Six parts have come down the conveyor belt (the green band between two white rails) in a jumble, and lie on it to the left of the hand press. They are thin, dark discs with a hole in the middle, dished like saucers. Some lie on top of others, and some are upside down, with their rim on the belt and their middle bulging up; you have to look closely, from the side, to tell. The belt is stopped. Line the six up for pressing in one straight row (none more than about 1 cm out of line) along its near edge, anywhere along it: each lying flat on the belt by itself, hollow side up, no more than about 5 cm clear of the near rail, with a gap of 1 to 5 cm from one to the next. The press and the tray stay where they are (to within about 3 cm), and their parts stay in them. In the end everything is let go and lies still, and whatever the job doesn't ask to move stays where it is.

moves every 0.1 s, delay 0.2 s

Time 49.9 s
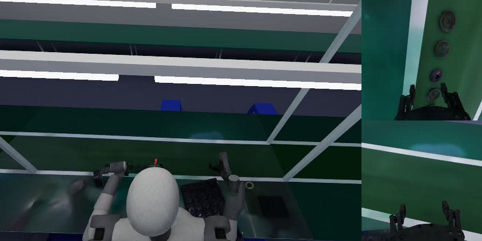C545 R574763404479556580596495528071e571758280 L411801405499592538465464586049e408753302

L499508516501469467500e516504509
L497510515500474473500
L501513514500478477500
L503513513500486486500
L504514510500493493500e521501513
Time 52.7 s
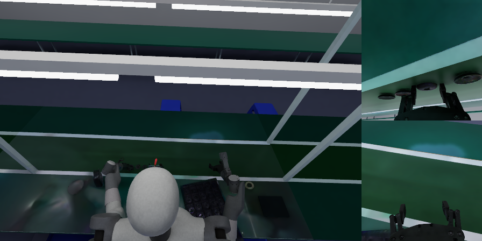C545 R574763404479556580596495528071e571758280 L412812417528583549413500550039e425755313

L500501500500500500495
L500501500500500500495
L500501500500500500505
hold
L500489500
L500478500
L499462501501502503500
L499454501501504506500
L498453503502509514500
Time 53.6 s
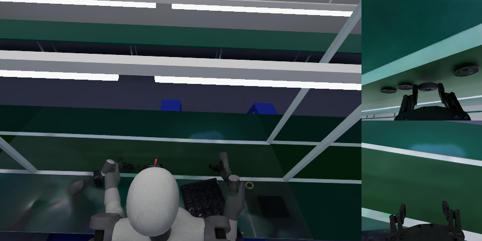C545 R574763404479556580596495528071e571758280 L413805416528583548413500550039e422754313

L498455503502514521500
L499460503502519528500e445476501
L496466501501522534500
L498474501501523536500
L499479502501524536500
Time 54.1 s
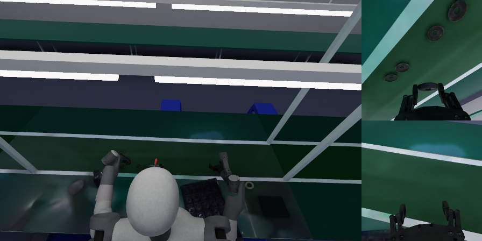C545 R574763404479556580596495528071e571758280 L411785417505590543436469570039e407747314

L500486501501524536500
L498489501501524536500
L501494500500524535500
L500496500501524535500
L501502500500524535500
